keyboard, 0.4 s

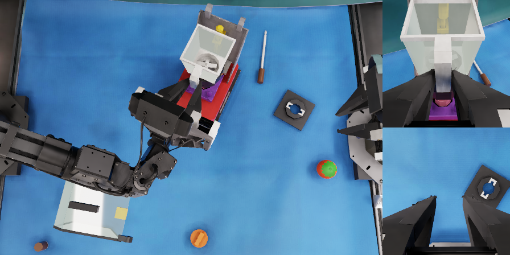R 272 565 140, -50 87 0, 0 0 100, 24. L 11 566 207, 41 27 87, 91 -4 -42, 14. Camera 790, 1 97 22, 100 -1 0

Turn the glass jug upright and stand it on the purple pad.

L> x14
